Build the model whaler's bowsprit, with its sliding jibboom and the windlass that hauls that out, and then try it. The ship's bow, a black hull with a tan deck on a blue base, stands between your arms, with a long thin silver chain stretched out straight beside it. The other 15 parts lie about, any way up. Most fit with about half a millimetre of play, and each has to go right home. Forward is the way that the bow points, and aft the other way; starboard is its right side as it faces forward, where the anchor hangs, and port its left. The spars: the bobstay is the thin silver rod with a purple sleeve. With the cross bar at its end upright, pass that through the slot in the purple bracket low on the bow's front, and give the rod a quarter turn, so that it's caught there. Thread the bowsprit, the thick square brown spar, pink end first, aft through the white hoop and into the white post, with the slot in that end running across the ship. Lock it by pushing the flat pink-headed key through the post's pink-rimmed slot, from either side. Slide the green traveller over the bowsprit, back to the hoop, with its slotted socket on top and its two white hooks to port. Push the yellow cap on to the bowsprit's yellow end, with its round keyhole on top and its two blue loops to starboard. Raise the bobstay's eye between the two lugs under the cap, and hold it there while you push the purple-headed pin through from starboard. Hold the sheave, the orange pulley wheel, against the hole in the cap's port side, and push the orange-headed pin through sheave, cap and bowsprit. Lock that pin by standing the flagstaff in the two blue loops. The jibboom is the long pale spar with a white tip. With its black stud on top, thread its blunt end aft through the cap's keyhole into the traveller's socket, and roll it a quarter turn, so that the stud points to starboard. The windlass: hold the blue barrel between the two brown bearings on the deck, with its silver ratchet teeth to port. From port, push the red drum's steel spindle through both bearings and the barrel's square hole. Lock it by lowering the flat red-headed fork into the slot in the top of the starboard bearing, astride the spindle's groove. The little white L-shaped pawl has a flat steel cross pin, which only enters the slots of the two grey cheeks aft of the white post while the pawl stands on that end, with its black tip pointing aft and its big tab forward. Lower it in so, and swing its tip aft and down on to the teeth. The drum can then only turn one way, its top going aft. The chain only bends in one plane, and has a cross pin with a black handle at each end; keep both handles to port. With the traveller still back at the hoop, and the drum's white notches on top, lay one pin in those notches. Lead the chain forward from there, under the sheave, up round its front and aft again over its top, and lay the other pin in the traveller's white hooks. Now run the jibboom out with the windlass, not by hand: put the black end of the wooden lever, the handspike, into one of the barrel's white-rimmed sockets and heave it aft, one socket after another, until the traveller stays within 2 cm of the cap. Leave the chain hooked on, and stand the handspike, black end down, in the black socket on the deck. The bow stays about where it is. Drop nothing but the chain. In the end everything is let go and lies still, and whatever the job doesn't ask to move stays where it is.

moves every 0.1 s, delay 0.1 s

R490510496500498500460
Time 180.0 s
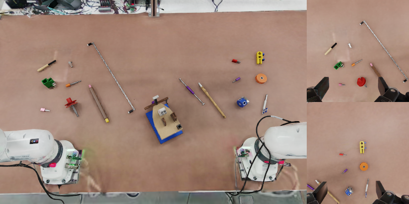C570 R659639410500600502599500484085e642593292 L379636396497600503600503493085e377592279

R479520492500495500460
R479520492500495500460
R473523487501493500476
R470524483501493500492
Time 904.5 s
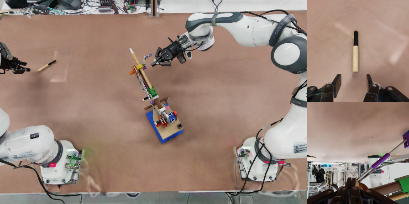C570 R498721381417530453550501413001e624633344 L307743388536588532565501424046e353608309

R535497449498498505500
R532496444499498504500
R531495440499498504500
R528496453
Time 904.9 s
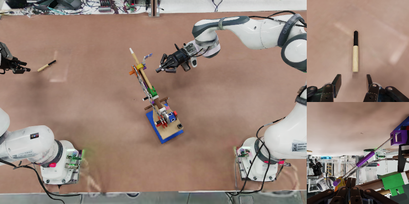C570 R504721369415520452549500413001e631630343 L307743388536588532565501424046e353608309

R529497453501499502500
R530497452500499503500
R531498447500500504500
R533500442499500505500
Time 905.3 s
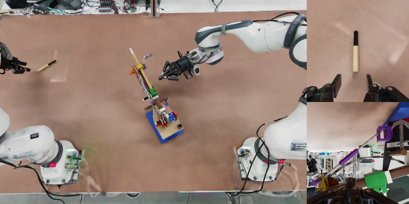C570 R507721359414516452549500413001e635627342 L307743388536588532565501424046e353608309

R534501441499500505500
R535502441499499505500e512477482
R534503443499499505500e510479484
R531503448500500504500
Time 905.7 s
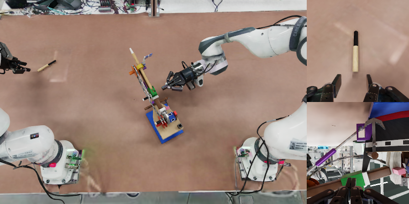C570 R512722345413508451549500413001e638625340 L307743388536588532565501424046e353608309

R529503455500500503500
R527502462500500503500
R525500468
R523500474
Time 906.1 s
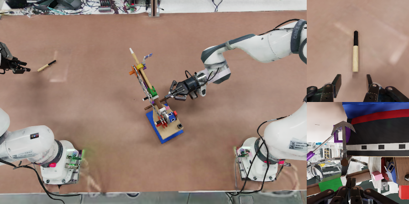C570 R516724334413503451549500413001e640625340 L307743388536588532565501424046e353608309

R521500477501500502500
R520499479
R519499481
R518499482501501502500
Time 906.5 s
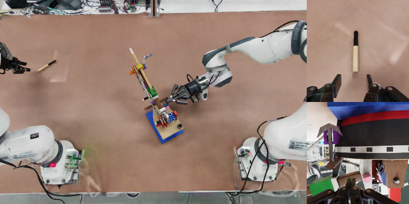C570 R518725329413502451549500413001e641625340 L307743388536588532565501424046e353608309

R518499482
R518499482
R517499485
R516498488
